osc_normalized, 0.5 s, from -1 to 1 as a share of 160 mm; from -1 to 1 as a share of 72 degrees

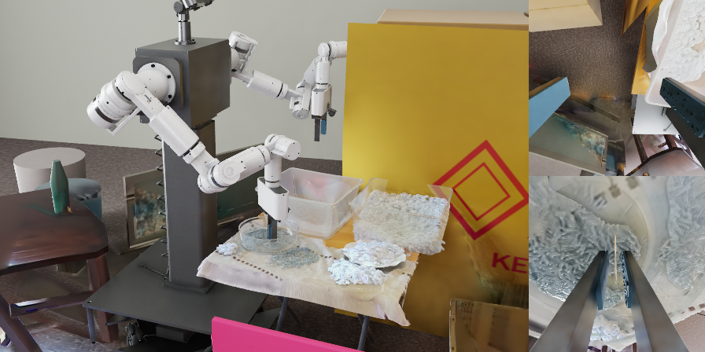R 319 -63 33, 0 0 -100, 68 -73 0, 13. L 339 429 246, -1 0 -100, 3 -100 0, 94. Camera 906 -1739 890, -32 88 -34, 94 34 0

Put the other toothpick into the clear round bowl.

[-0.132, -0.159, 0.225, 0.001, 0.001, 0.231, 0.72, 0.000, 0.000, 0.000, 0.000, 0.000, 0.000, -1.00]
